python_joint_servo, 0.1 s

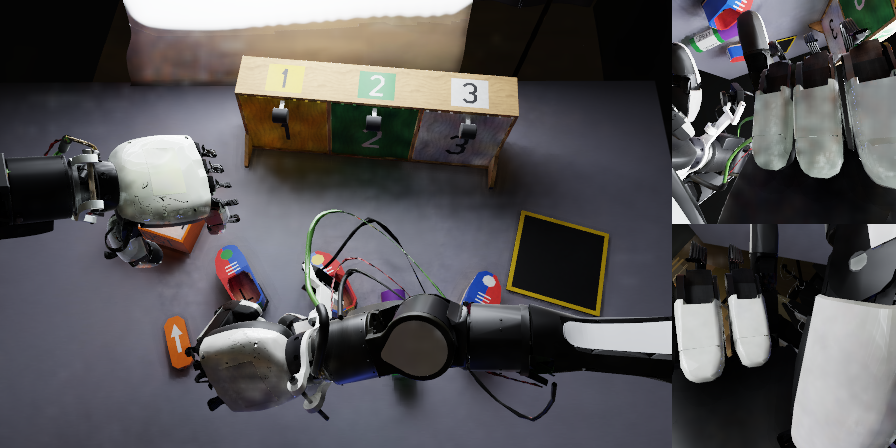R joints -19 -89 50 -138 17 12, 303 144 103, 7 8 -99, 34 -94 -5, 46, tips 39 106 69, 43 36 75, 22 73 5, 37 71 -9, 48 71 -25. L joints 17 -41 71 102 -50 -21, 405 230 152, -51 -27 -81, 48 -87 -2, 56, tips 43 -113 72, 43 -31 76, 22 -72 11, 34 -72 -3, 47 -70 -18. Camera 173 51 726, 40 1 -92, 2 -100 0
right.servo_j([-0.333, -1.555, 0.874, -2.402, 0.299, 0.212])
right.gripper.move(0.046)
right.move_thumb(0.039, 0.106, 0.069)
right.move_index(0.043, 0.036, 0.075)
right.move_middle(0.022, 0.073, 0.005)
right.move_ring(0.037, 0.071, -0.009)
right.move_little(0.048, 0.071, -0.025)
left.servo_j([0.300, -0.708, 1.234, 1.775, -0.870, -0.363])
left.gripper.move(0.056)
left.move_thumb(0.043, -0.113, 0.072)
left.move_index(0.043, -0.031, 0.076)
left.move_middle(0.022, -0.072, 0.011)
left.move_ring(0.034, -0.072, -0.003)
left.move_little(0.047, -0.070, -0.018)

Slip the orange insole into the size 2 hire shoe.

right.servo_j([-0.343, -1.658, 0.944, -2.426, 0.289, 0.234])
right.gripper.move(0.044)
right.move_thumb(0.039, 0.107, 0.069)
right.move_index(0.043, 0.035, 0.075)
left.servo_j([0.181, -0.654, 1.219, 1.912, -0.891, -0.425])
left.gripper.move(0.062)
left.move_index(0.043, -0.032, 0.076)
